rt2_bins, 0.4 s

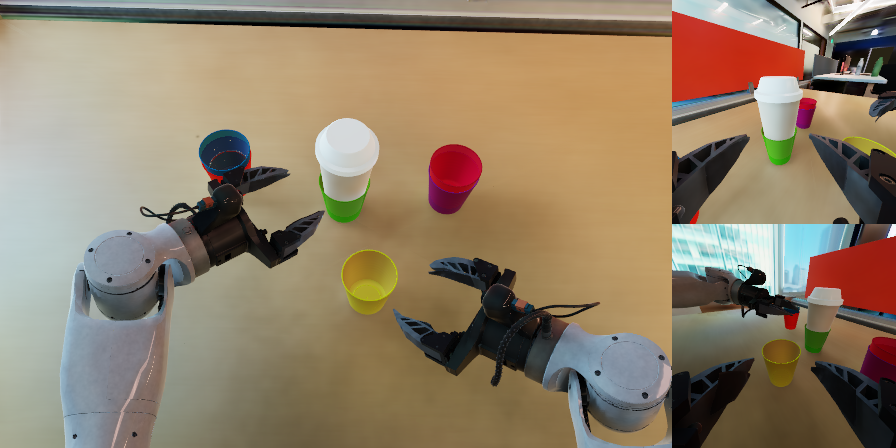R 396 -52 109, 53 79 -30, 83 -56 -1, 78. L 531 114 123, 61 -76 -22, -78 -63 0, 78. Camera 102 48 813, 49 2 -87, 3 -100 0

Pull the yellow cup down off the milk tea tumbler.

0 128 128 128 128 128 128 0 127 127 128 128 128 127 0
